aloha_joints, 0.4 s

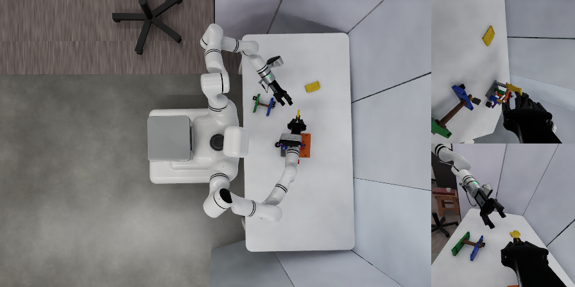R joints 54 102 -143 -63 -46 -20 81, 398 126 176, 25 85 -47, 95 -12 28, 4. L joints 7 -76 117 83 28 43 -168, 338 200 190, 59 -73 -34, 41 -10 91, 52. Camera -17 -50 2007, 0 3 -100, 100 -2 0
[0.128, -1.328, 2.049, 1.450, 0.494, 0.756, -2.935, 0.89, 0.934, 1.773, -2.501, -1.092, -0.798, -0.342, 1.415, 0.06]

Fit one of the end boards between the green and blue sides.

[-0.094, -1.318, 2.158, 1.148, 0.387, 0.972, -3.214, 0.90, 0.598, 1.909, -2.281, -1.221, -1.046, -0.449, 0.777, 0.00]
